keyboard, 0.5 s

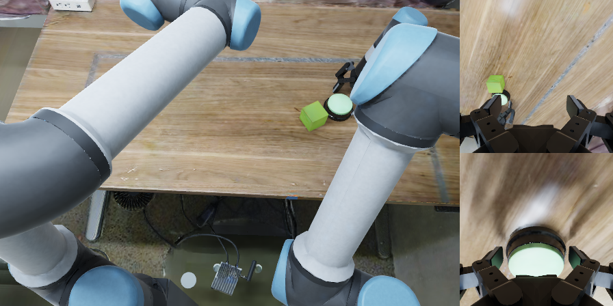R 341 886 621, -31 94 -16, 47 0 -88, 85. L -3 604 627, 31 94 16, -47 0 88, 85. Camera 914, 0 89 45, 100 0 0

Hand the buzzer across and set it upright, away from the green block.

R> f2 w1 x1
